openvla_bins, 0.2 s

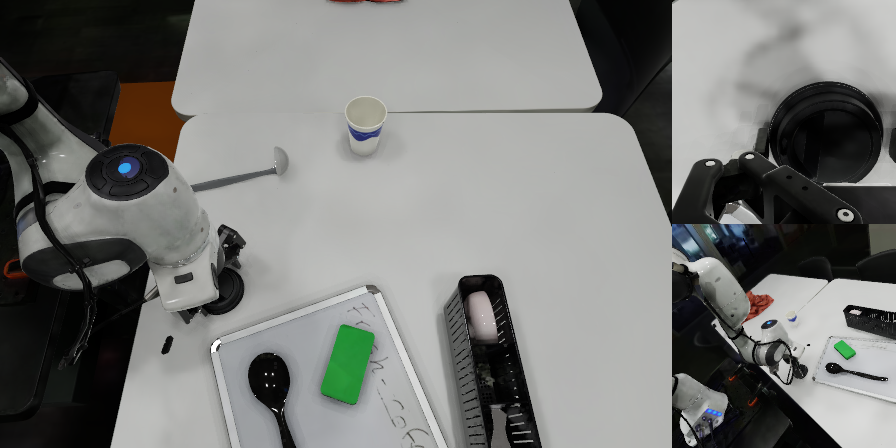R -192 106 709, 1 46 89, 49 -78 39, 88. Camera 682, -1 -46 -89

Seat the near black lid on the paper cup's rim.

128 128 128 128 128 128 139
